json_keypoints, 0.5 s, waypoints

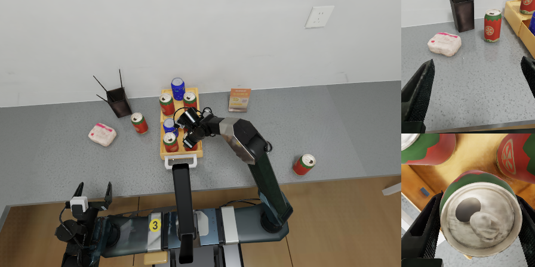R 351 -22 91, 28 31 -91, 75 -66 1, 64. L 128 323 204, 100 -5 -8, -5 -100 -6, 89. Camera -142 -49 978, 51 -2 -86, -8 -100 -2
{"right": {"points": [317.1, -59.3, 200.2, 318.8, 5.8, 90.9, 382.2, -49.9, 91.3]}, "left": {"points": [8.7, 329.4, 213.7, 125.2, 269.0, 200.9, 131.2, 377.8, 207.9]}}

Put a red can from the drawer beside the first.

{"right": {"points": [317.8, -58.0, 240.8, 334.3, -7.6, 131.0, 366.8, -36.6, 131.2]}}
